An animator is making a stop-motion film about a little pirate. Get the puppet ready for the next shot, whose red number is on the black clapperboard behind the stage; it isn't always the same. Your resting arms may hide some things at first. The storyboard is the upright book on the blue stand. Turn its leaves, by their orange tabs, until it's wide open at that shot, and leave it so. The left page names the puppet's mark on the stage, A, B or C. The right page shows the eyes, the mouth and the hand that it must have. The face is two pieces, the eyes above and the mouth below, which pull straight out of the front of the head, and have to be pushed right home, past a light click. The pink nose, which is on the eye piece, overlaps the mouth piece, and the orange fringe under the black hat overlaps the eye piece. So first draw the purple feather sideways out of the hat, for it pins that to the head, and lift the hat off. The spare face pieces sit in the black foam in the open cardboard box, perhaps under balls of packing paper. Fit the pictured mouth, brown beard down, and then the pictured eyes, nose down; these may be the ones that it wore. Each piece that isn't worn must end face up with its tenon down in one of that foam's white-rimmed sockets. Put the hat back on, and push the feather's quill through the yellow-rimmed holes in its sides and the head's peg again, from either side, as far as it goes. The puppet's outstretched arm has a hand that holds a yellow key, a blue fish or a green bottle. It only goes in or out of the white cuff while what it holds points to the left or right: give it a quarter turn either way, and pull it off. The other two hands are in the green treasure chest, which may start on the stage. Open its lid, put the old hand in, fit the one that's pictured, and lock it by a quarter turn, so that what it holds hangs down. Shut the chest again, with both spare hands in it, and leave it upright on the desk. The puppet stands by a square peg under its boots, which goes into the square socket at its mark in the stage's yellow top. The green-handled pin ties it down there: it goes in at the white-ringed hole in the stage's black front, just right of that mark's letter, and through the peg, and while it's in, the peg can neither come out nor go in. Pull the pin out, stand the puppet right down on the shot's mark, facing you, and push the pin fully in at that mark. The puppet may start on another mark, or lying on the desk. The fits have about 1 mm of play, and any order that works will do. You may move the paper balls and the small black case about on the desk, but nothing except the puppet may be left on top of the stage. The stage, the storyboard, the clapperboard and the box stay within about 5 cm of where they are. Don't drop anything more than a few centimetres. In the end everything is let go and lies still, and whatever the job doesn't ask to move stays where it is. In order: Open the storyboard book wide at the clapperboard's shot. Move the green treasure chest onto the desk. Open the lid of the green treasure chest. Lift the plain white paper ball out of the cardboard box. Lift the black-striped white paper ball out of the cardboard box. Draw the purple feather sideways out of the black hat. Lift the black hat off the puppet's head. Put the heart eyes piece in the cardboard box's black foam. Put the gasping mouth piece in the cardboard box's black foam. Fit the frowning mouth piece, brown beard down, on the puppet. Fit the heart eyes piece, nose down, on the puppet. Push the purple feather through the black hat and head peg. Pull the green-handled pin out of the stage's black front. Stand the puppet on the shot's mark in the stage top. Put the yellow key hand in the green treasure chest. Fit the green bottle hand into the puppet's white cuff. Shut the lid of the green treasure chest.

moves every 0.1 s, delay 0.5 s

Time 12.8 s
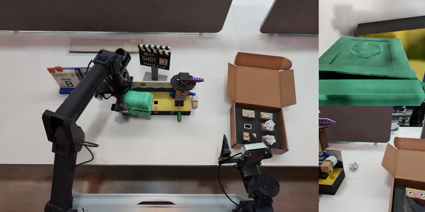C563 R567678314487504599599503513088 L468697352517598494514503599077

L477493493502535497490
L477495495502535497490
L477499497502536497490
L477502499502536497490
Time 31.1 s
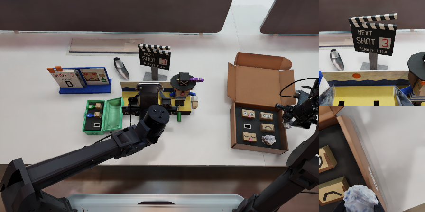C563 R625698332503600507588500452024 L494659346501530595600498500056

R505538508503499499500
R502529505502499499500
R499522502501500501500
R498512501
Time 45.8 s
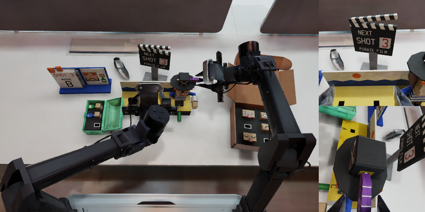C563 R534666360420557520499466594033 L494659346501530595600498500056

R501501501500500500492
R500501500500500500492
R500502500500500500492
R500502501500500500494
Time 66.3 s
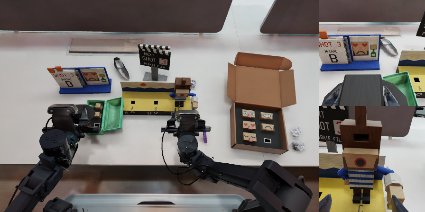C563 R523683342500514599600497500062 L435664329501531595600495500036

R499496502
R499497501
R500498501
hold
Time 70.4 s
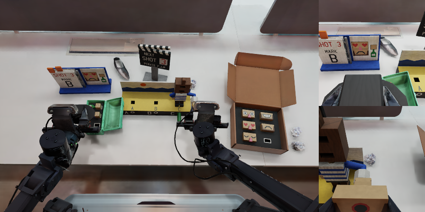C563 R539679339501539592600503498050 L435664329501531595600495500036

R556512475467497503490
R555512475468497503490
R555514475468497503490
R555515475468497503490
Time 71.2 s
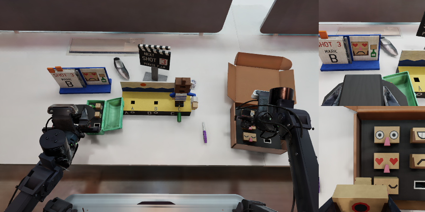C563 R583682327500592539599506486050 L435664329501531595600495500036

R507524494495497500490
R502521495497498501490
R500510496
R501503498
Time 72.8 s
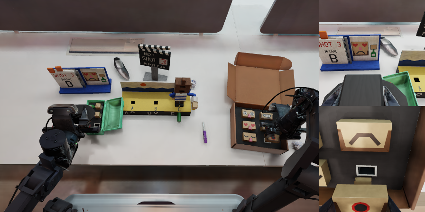C563 R609701318495599490599504486050 L435664329501531595600495500036

R502506505503500498490
R500506503
R500505503
R500507503
R500510503
R500512501
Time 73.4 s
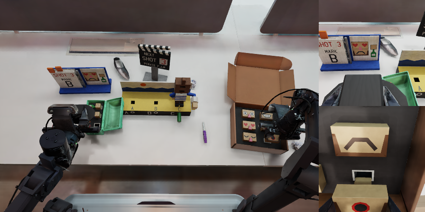C563 R610703318497600491599502487050 L435664329501531595600495500036

R499513500499500500490
R499509500
R499505500
hold
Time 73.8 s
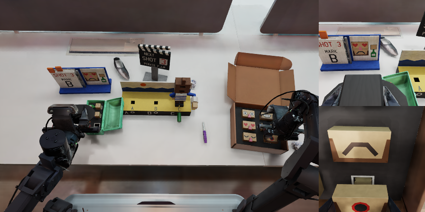C563 R610706318497600493599502487050 L435664329501531595600495500036

hold
hold
R500501500500501500514
R500501500500501500514
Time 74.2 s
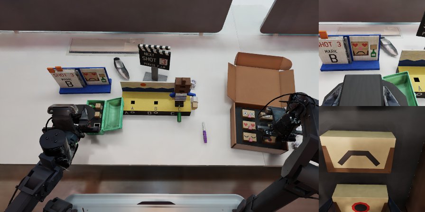C563 R610709318497600493599502487050 L435664329501531595600495500036

R500500500500500500511
hold
hold
hold
hold
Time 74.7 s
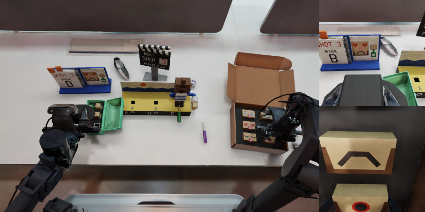C563 R610709318497600492599501487051 L435664329501531595600495500036

R499489500499500501500
R499479500
R501471509
R502469517
R503470525499500500500
R502472528497501501500
R501493521497501501500
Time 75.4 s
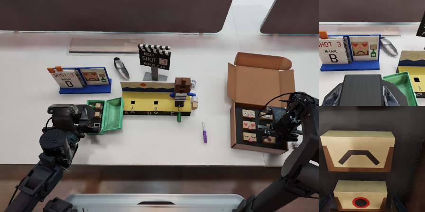C563 R610707319497600492599502487062 L435664329501531595600495500036

R500514511
R500515504
R501506503
R501499502
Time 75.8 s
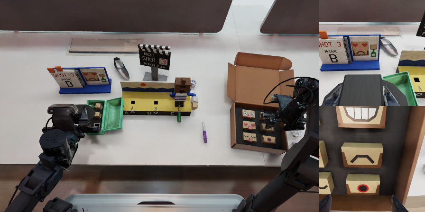C563 R611696327498600492599501487062 L435664329501531595600495500036

hold
hold
R502507503502500498500
R503516505503500498500
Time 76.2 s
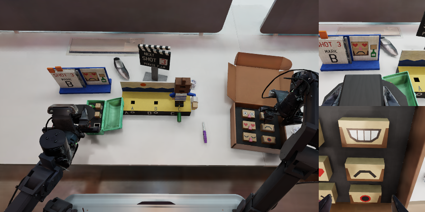C563 R611698331496599488599502486062 L435664329501531595600495500036

R502519505
R501519504
R500520501500500500500
R499520499499500500500
R499513499
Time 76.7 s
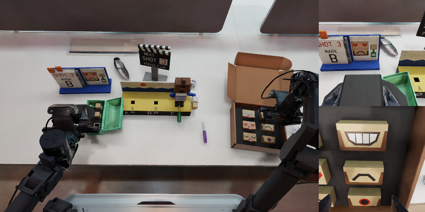C563 R611700331497599489599502486062 L435664329501531595600495500036

R500505500
R500501501500501500460
R500501500500501500460
R500501500500500500460
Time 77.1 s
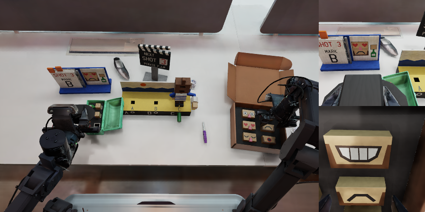C563 R612708332498599490599501486062 L435664329501531595600495500036

R500501500500500500460
R500500500500500500460
hold
hold
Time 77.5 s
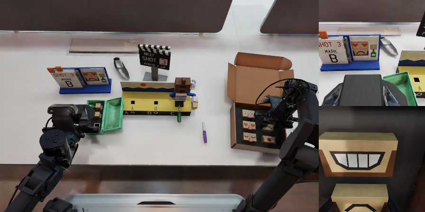C563 R611710331498599489599501486050 L435664329501531595600495500036

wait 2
R499491498499500501490
R498483496498500501490
R499476498
R500475501501500500490
R490470503506500499490
R480465503511499499490
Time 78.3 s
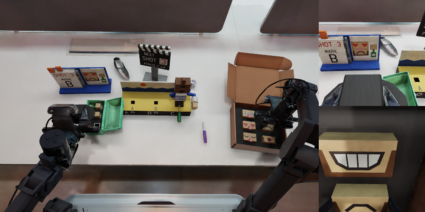C563 R611710331498599489599501486050 L435664329501531595600495500036

R459464505520498499490
R445468507527498499490
R438473511532498499490
R439475515534499498490
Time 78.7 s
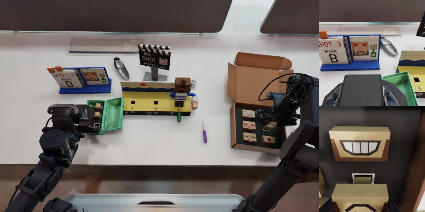C563 R611704332497599489599501486050 L435664329501531595600495500036

R439477515534500498490
R439478515535500498490
R440479515536501498490
R440480516536501498490
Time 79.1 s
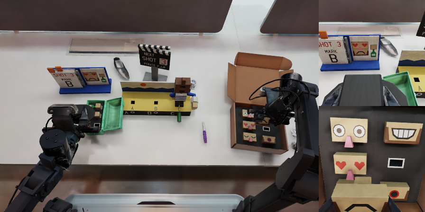C563 R595691331500599514599501490050 L435664329501531595600495500036

R440480517537501499490
R440480516537502499490
R452481514532503501490
R465481513527504502490
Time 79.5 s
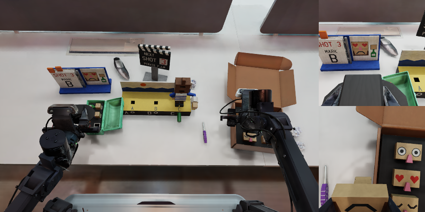C563 R570685333501585552600501496050 L435664329501531595600495500036

R472483511524504502490
R471485508522503501490
R474488508520502501490
R477489509518501502490
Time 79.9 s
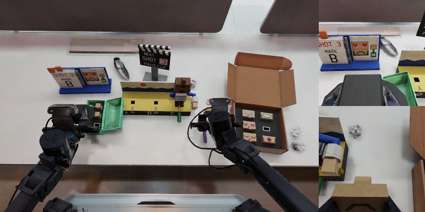C563 R546682336501558582600498500050 L435664329501531595600495500036

R477491509516500502490
R474492508515499502490
R483495517511499501490
R492496526507500500490
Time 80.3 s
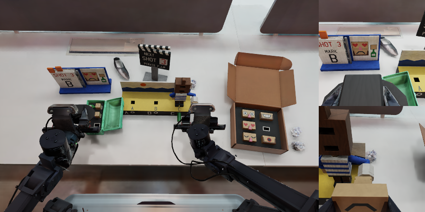C563 R535681338502537593600498498050 L435664329501531595600495500036

R497493520504500501490
R497491509503500502490
R497492503503500502490
R498493502503500502490
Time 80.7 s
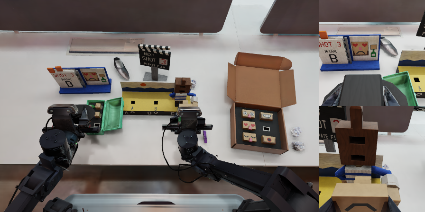C563 R524682342500519598600497500050 L435664329501531595600495500036

R499493502
R499493501
R499495501
R499497501
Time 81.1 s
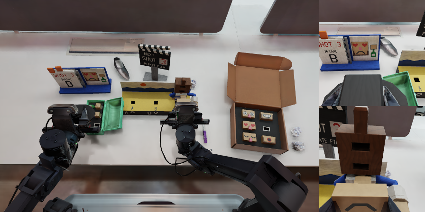C563 R523682347501517599600496500050 L435664329501531595600495500036

R500498501
R500499500
hold
hold
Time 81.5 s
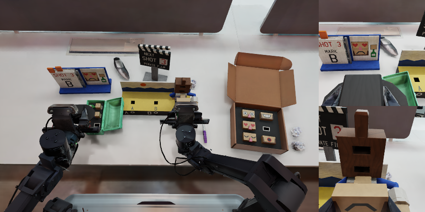C563 R523681347501515599600498500050 L435664329501531595600495500036

R498501505499500501490
R497501511498501502490
R497502513
R499503511499500501490
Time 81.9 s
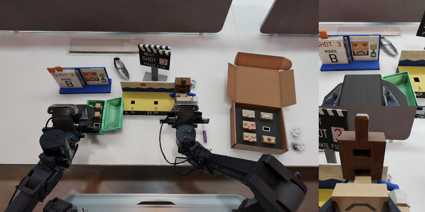C563 R522681347501514599600498500050 L435664329501531595600495500036

R500503510
R501502510
R500500507
R500500503
hold
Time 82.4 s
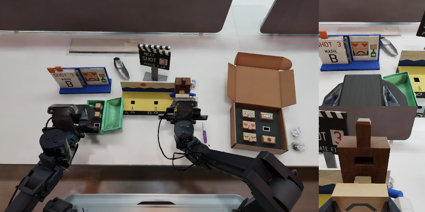C563 R521680351502515599600499498050 L435664329501531595600495500036

hold
hold
R499499505501500501490
R499499509502500501490
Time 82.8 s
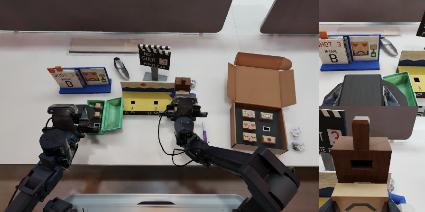C563 R522681354502516599600500498050 L435664329501531595600495500036

R500499511
R500500511502499499490
R499500507
R499500503
R499501499
R499501496501499500490
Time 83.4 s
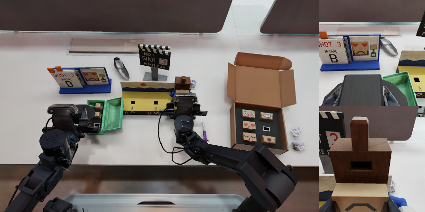C563 R522681356502515599600501498050 L435664329501531595600495500036

R499501496
hold
hold
hold
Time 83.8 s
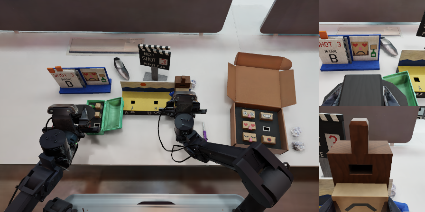C563 R522681358502513599600500498050 L435664329501531595600495500036

R499501499501500499514
R499500500501500499511
R500500500500500500508
R501502499
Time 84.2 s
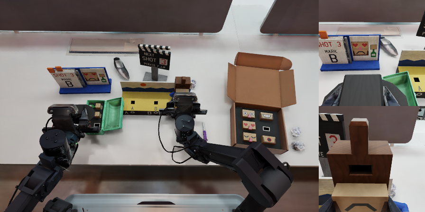C563 R522681357502512599600501498050 L435664329501531595600495500036

R500502499
R500501500
R501500487
R502499474498500499500
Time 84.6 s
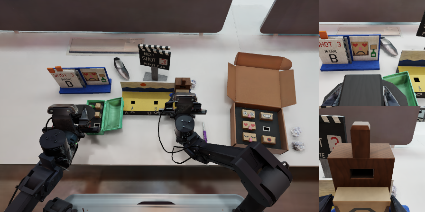C563 R522681357501511599600501499060 L435664329501531595600495500036

R516500472490501501505
R530503478482501502505
R533510485478501502500
R528517488478499501500
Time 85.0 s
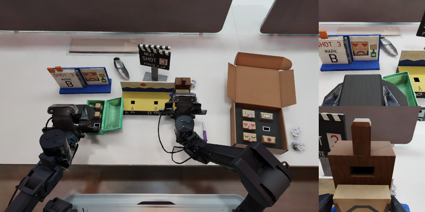C563 R522682356501512599600500499060 L435664329501531595600495500036

R525514492480500501500
R526505495484502503500
R537505493479502503500
R546509489471501503500
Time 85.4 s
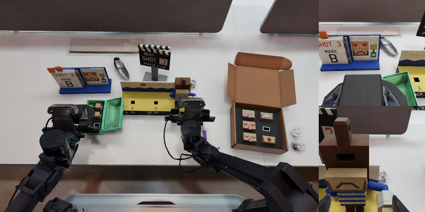C563 R529680348502524597600501498064 L435664329501531595600495500036

R551512485467501504500
R550515482465500504500
R549515481465499504500
R548514481465499504500
